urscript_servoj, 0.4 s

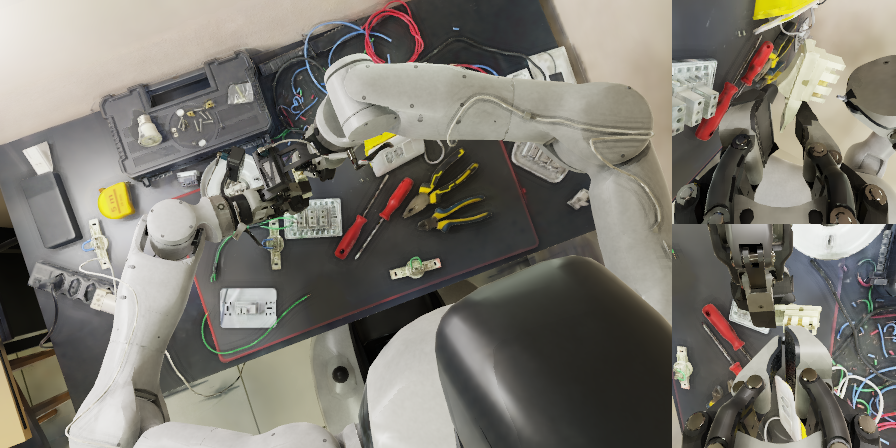R joints 10 -82 -8 -72 7 -29 64, 411 108 168, -13 42 -90, 99 5 -12, 2. L joints 36 -31 -20 -89 -58 4 -55, 385 128 127, 2 -92 -38, 28 -36 89, 13. Camera 250 111 1110, 6 -2 -100, -34 -94 0
servoj([0.1660, -1.4343, -0.1315, -1.2498, 0.1273, -0.4984, 1.1113]) # right
rq_move(251) # right
servoj([0.6261, -0.5400, -0.3519, -1.5532, -1.0203, 0.0663, -0.9627]) # left
rq_move(227) # left

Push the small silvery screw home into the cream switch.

servoj([0.1421, -1.4947, -0.1251, -1.1083, 0.2087, -0.6043, 1.1735]) # right
rq_move(255) # right
rq_move(255) # left
